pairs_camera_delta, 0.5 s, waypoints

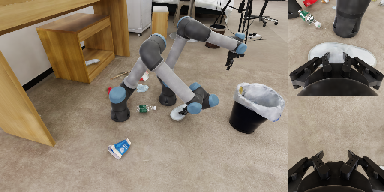R 767 -264 1442, -3 78 62, -30 59 -75, 85. L 298 116 1210, -47 31 82, 68 -47 57, 50. Camera 885, 0 -78 -63

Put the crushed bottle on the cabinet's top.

R: position x=+0 y=+0 z=+0 | L: position x=+2 y=-2 z=-4 grip=+3
